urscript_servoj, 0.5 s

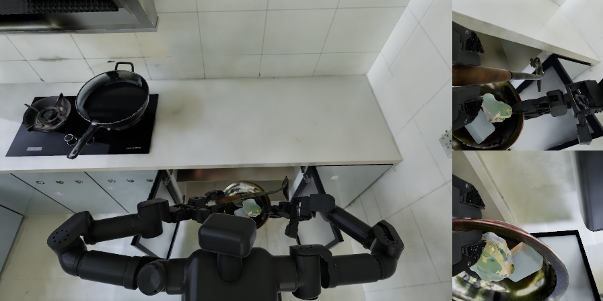R joints -30 -80 57 -116 40 -33 22, 322 -185 -165, 17 60 -78, 22 75 63, 15. L joints 70 100 62 -158 41 29 -3, 317 27 40, 41 -75 -52, -82 -5 -57, 27. Camera -88 0 1116, 52 1 -85, -2 -100 -2
servoj([-0.5231, -1.3969, 0.9882, -2.0241, 0.6925, -0.5717, 0.3926]) # right
rq_move(209) # right
servoj([1.2250, 1.7478, 1.0758, -2.7628, 0.7188, 0.5010, -0.0555]) # left
rq_move(172) # left

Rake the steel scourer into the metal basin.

servoj([-0.7602, -1.4628, 0.8327, -1.9877, 0.3250, -0.9326, 0.6614]) # right
rq_move(255) # right
servoj([1.2304, 1.5715, 1.0562, -2.6371, 0.5639, 0.1442, -0.1450]) # left
rq_move(255) # left
